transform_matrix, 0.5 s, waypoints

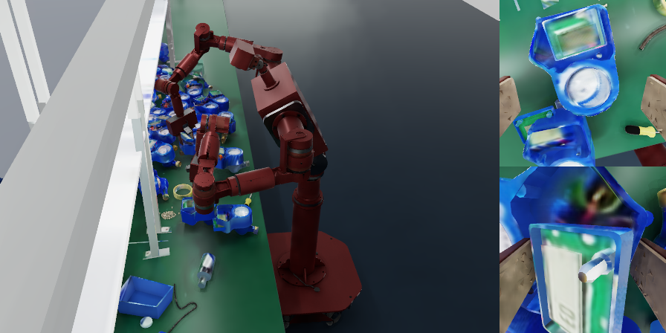R 554 -292 125, -13 -9 -99, 81 56 -16, 55. L 490 196 209, 13 -4 -99, -26 -97 1, 74. Base. Head 0 65. Camera 417 1684 1301, -7 -82 -56, -100 9 0
right matrix: -0.568 0.813 -0.131 0.554 0.823 0.561 -0.089 -0.292 0.001 -0.159 -0.987 0.125; gripper: 0.055
left matrix: 0.957 -0.261 0.130 0.490 -0.257 -0.965 -0.042 0.196 0.136 0.006 -0.991 0.209; gripper: 0.074
base: 0.000 0.000 0.000
head: -0.001 1.133

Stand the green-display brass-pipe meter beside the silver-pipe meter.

right matrix: -0.237 0.959 -0.157 0.480 0.971 0.232 -0.047 -0.311 -0.009 -0.163 -0.987 0.128; gripper: 0.014
left matrix: 0.957 -0.261 0.130 0.490 -0.258 -0.965 -0.042 0.196 0.136 0.006 -0.991 0.209
head: 0.001 1.132
